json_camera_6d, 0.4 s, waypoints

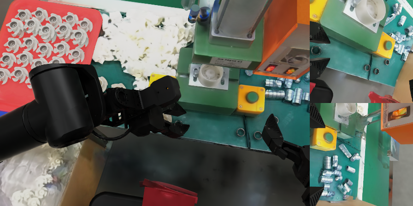R 307 26 655, 2 -62 79, 100 4 1, 108. L 66 43 740, 59 13 80, 21 93 -30, 30. Camera 770, 0 -30 -95
{"right": {"position": [0.307, 0.026, 0.655], "rotation": [0.035, -0.786, -0.617, 0.999, 0.038, 0.009], "gripper": 0.108}, "left": {"position": [0.066, 0.043, 0.740], "rotation": [0.778, -0.347, -0.524, 0.210, 0.929, -0.304], "gripper": 0.030}}

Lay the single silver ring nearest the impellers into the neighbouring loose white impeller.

{"right": {"position": [0.307, 0.026, 0.655], "rotation": [0.035, -0.786, -0.617, 0.999, 0.038, 0.009], "gripper": 0.108}, "left": {"position": [0.064, 0.051, 0.767], "rotation": [0.778, -0.346, -0.524, 0.210, 0.930, -0.302], "gripper": 0.029}}
